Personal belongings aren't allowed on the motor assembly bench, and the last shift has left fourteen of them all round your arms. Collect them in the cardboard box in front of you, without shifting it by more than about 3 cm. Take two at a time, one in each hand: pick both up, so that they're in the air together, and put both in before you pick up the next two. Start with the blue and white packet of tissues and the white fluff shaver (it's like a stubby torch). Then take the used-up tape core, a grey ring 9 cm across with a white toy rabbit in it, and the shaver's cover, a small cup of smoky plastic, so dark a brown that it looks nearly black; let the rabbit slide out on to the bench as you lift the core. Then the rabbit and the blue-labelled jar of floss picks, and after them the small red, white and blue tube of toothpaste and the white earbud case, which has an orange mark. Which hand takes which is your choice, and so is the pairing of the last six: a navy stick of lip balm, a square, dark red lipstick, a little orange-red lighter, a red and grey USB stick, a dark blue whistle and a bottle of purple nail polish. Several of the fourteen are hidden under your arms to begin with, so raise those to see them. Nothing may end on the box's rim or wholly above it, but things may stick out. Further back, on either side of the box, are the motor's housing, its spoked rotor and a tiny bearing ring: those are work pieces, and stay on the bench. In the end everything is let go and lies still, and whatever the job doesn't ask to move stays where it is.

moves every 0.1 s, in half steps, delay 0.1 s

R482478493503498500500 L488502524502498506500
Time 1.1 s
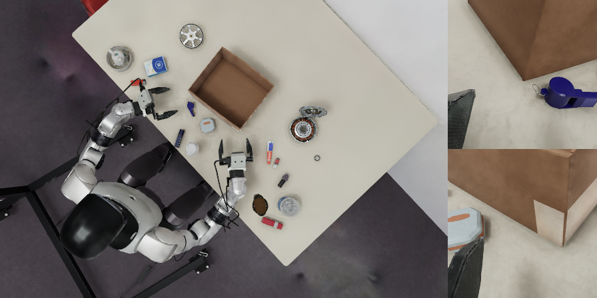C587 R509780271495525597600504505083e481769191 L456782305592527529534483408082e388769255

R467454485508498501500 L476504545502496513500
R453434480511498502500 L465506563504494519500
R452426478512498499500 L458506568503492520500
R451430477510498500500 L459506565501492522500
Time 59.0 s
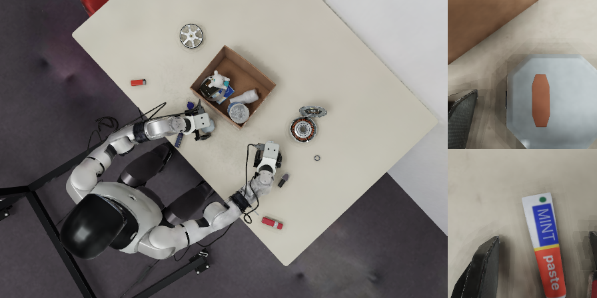C587 R542795262522572566597491478048e495748208 L486795285562578513520500402066e417756267

R505504486499502498460 L505502486500500500460
R504504489499502498473 L502500493500500500460
R506504491500502500483 L502500496500500500460
R506502491498502501484 L502500496500500500460
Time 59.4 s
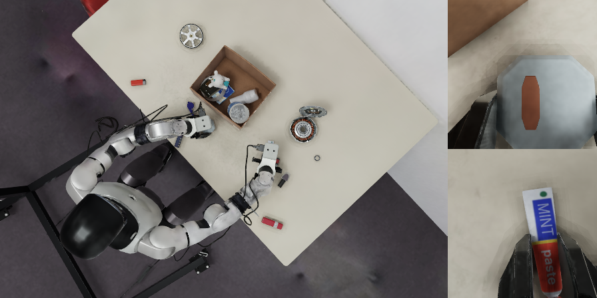C587 R542795261522572566597489479017e495749207 L486796284561578513520501402050e418756266

R503492498500504503484 L510472487497504500490
R499482508502502503490 L520444480496506498490
R499482508 L517450483496504498490
R499480508 L518446477495506496490
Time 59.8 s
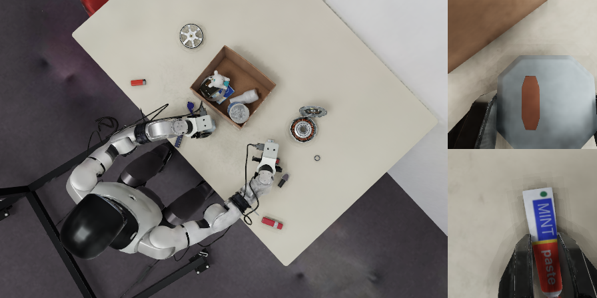C587 R541794263521572566597490479017e495748207 L488789282562578512519500402050e421754267

R498476511502504503490 L518438477495506496490
R498470514504504505490 L524420475495506496490
R496466515504504505490 L523420478495504496490
R495464516505504504490 L524422482495504494490
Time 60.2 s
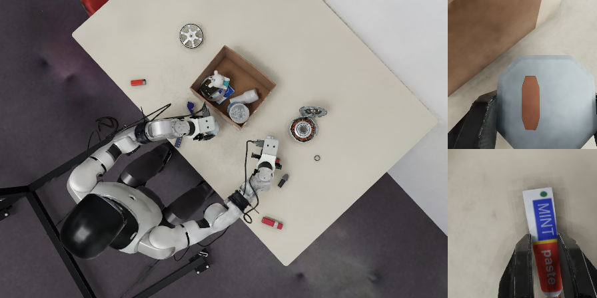C587 R540789266520572567597492479017e495747208 L492777279564576509516498401050e425749267

R493462518505504504490 L523424488495502494490
R491460519506504505490 L527428503497496492490
R491460519506504505490 L532430516498490491490
R490462517505504504490 L533436525499486488490e516444505
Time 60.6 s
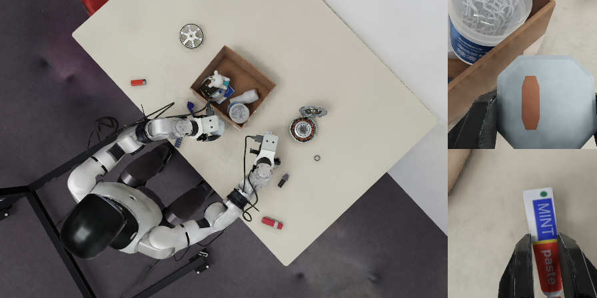C587 R538783270519570569597495478017e496746209 L497764279568573509517497401050e430740267

R487454520506504505490 L534440547502476486490e512446503
R481446524506504505490 L535442564503470483490
R478442524508504507490 L526452575504464485490
R475444523506504508490 L517456580505460484490
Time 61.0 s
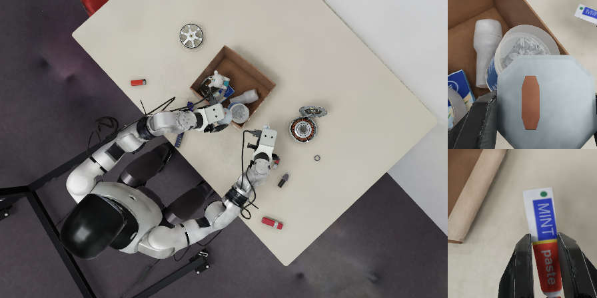C587 R534775274518568571597498477017e496744210 L502753289571567522532497405050e432732268

R483464515505502506490 L508472554504472489490
R481464514504502505490 L502478550503472490490
R476458515505502504490 L499480556503466490490
R468442521506502505490 L496506562504458492490
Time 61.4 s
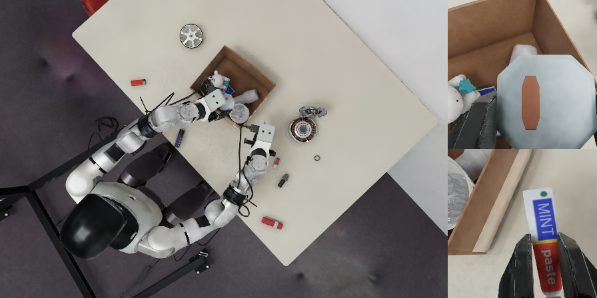C587 R531767278517567572597500476017e496741212 L503749300569562537550496413050e434729266

R465442521508502507490 L497536560502458493490
R469452515506502508490 L498560541504468495490
R476464511505502506490 L497568527503476498490
R482472506 L500558513503484498490
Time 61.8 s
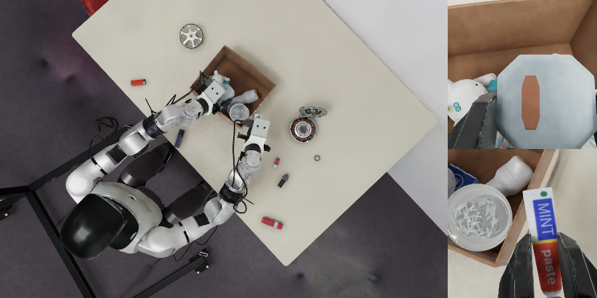C587 R525759281516565574597504476017e495739214 L502760307561562550567495426050e435731265

R486478505 L506538508505490496490
R488480504 L502532506504494499490
R491484504502500503490 L501528502506496501490
R492488503 L502524499
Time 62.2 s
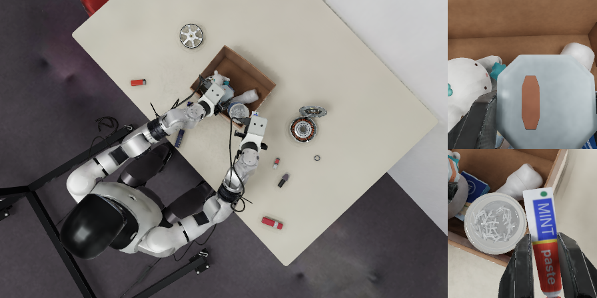C587 R523755282515565575597504476017e495738215 L502768308559561553570494429050e435736264

R494490502 L503516498
R494492502 L504508499504498499490
R494490502 L504508499
R494490502504500502490 L503512498
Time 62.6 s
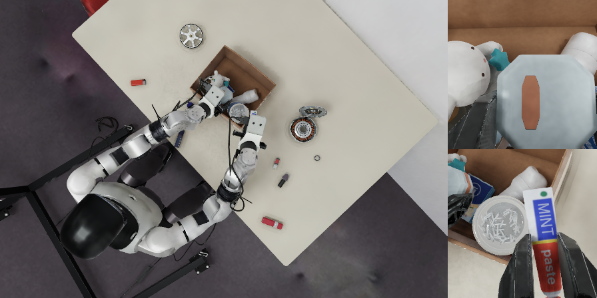C587 R522754283515565575597505476017e495737216 L501771307558561554572494430050e435738263

R494490502 L502510499
R495492504 L503508498
L506498498506502498490
L509492498506502498490
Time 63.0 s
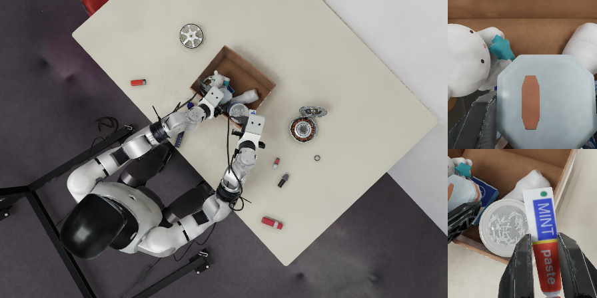C587 R521753283515564576597505477017e495737216 L501774307557561554572494431050e435739263

L506494498
L504492499
L504492499
L504492499
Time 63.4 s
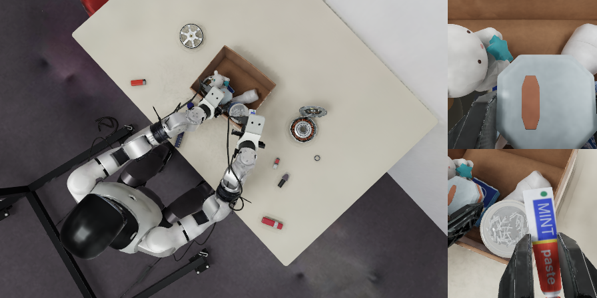C587 R521753283515563576597506476017e495737216 L501774307558561555572493431050e435740262

L504494499
L504494499
L503494500
L504490499
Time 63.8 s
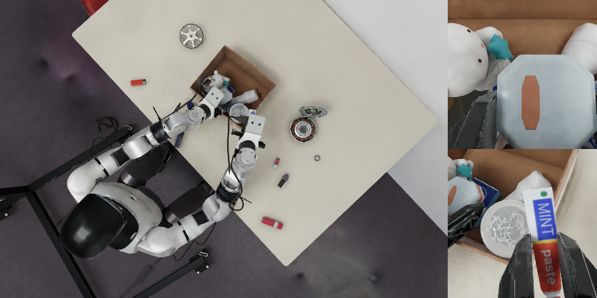C587 R521753283514564576597506476017e495737216 L501774307557561555572494431050e435740262

L506490498
L504490499
L504494499
L504494499
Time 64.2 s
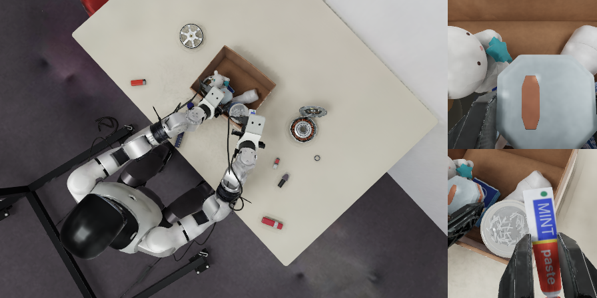C587 R521753283514564576597506476017e495737216 L501774307558561555572493431050e435740262

L503494500504500502518
L504490499506502501518
L504490499506502501516
L506492498
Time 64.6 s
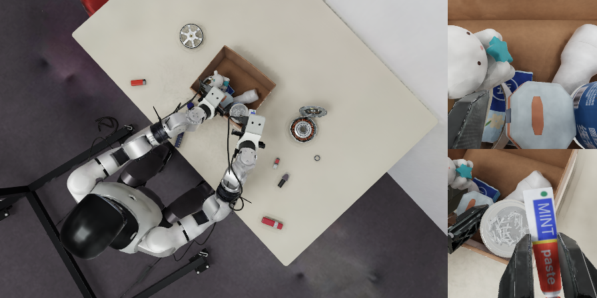C587 R521753283514564576597506476017e495737216 L501774307557561555572494431067e435739262

L504494499
L504496499
R502492509502502499490 L503464508507506500500
R503484518506504498490 L502434516510508500500
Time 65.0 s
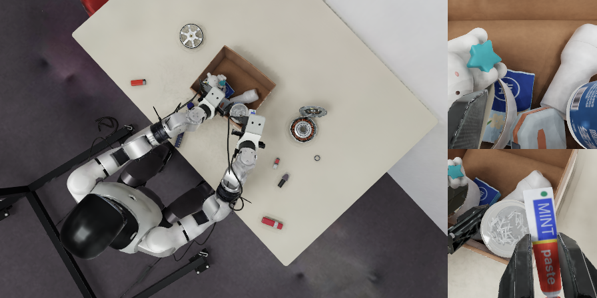C587 R521752283515563576597506476017e495737217 L501773308557561555572494431067e435738263

R502486516506504498490 L502436513509510498500
R500490520506502498490 L500436513507510500500
R498490524506502495490 L495434516507512500500
R495488531506502495490 L489418523510514500500
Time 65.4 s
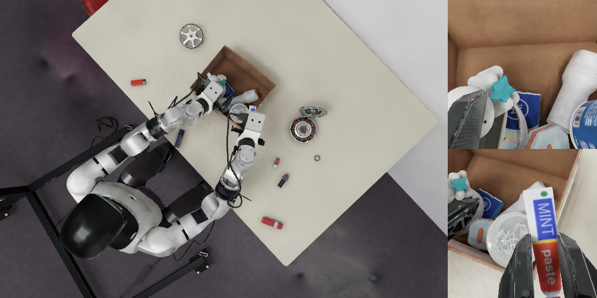C587 R520750287515560578597507475017e494736219 L500761312560558555569497428067e434735265

R500492520505504496490 L496446511507510500500
R498494524505504496490 L483454515506512501500
R494496529506504495490 L472452523506516501500
R490494537508504494490 L459440535508520501500
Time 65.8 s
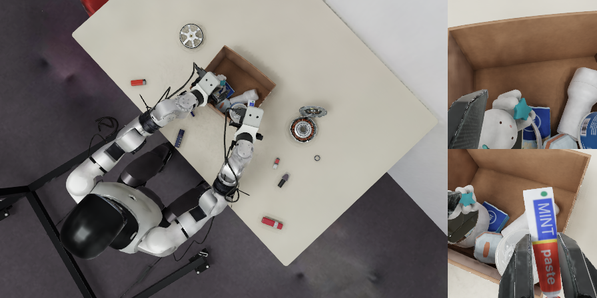C587 R519749292517558580596507474017e492736222 L496753317564556553565499424067e430730269

R491496539508506494490 L451464531505522504500
R492498540508508494490 L443488530504522505500
R492500540506508495490 L437504532503522508500
R493502538506510495490 L437520526502522509500
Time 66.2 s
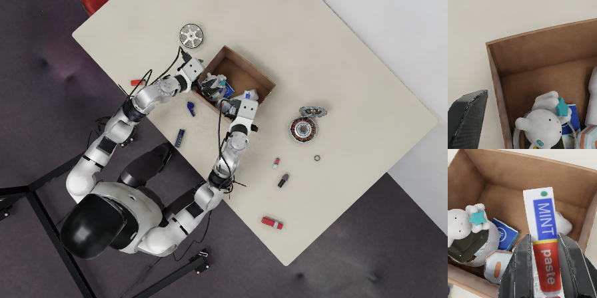C587 R516749299520554582596507472017e488736226 L486749324569556546556500417067e422729275

R490506537505510496490 L437532522499520508500
R487510537506510498490 L437538519498520507500
R493504525505506496490 L463520510501514504500
R492508523504506495490 L463522507501512504500
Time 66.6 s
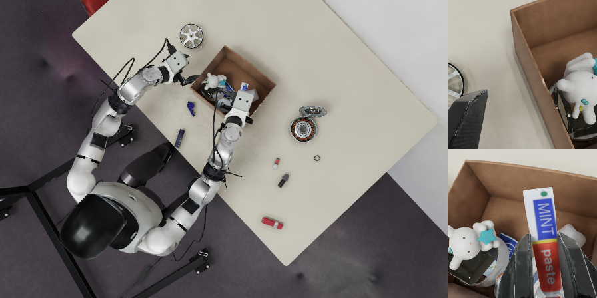C587 R514751304524552582594509467017e484736229 L474755328570560538547501412067e413732279

R489510526502508496490 L455530506499514506500
R481516531502510496490 L433540514499514506500
R490508520502508496490 L459524508500512503500
R490510517502508496490 L460522502500512503495
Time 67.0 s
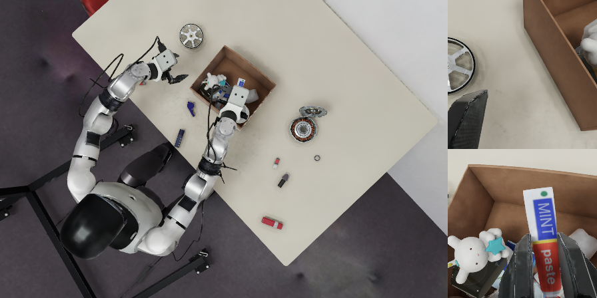C587 R511754308528551581592509463017e481736232 L465761329571563532541501409067e406734280

R486512518500510497490 L451528501499512506495
R476520525500510497490 L430538507499512508500
R487510517499508496490 L458522501498510504500
R493516510499508496490 L457522499500510503500
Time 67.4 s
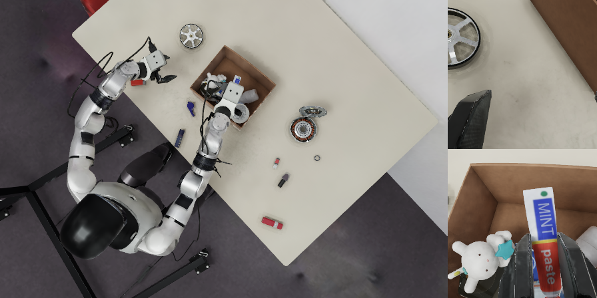C587 R508757311531552580590510458017e478736234 L456767330570566526535500406062e399736280

R494524505496510495490 L446528498499510506500
R488532507495512496490 L426536500499510508500
R495522504496508495490 L454520499499508506500
R499526498495508496490 L453520497498508504500
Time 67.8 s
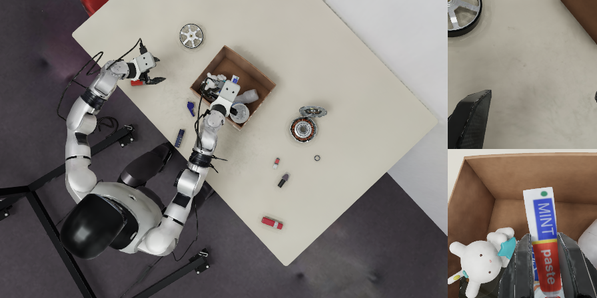C587 R506762312536554576587509452017e475737235 L446772329569569522530500405062e392738279

R502526496498508497490 L444526494499510506500
R501538494493508498490 L424534494499510508500
R502524496495504496490 L450520497499508506500
R499522496496504495490 L452518496499508506500
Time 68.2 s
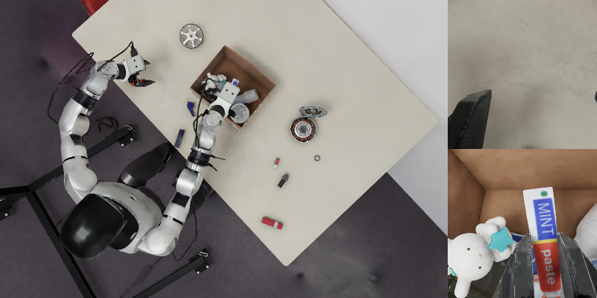C587 R506768311539557573585509448017e474738235 L436777327567572516524500403062e387739278

R499520496496504495490 L444522494499506506500
R500520497496504495490 L434526491498506507500
R502514499498502494490 L445518493499506506500
R500516497496502495490 L456512495
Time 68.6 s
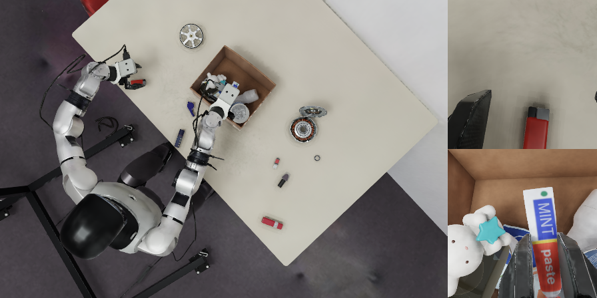C587 R506772309540559570583508445017e474740235 L427781325565575511519499402062e383739277

R499508498 L459512498501502504500
R499506498 L464508499
R497506500 L473504500500502503500
R498502501498498494490 L471506501
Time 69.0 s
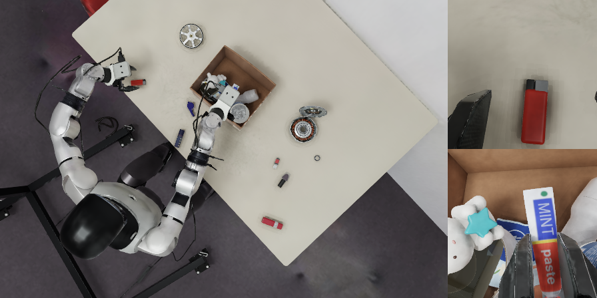C587 R507774309541559570583508444017e474741235 L422783324564577509516499401062e380739275

R498504501498498494490 L474506502
R497508500496500495490 L476506501500498503500
R497510500 L474504502
R498512497 L477504502501498502500
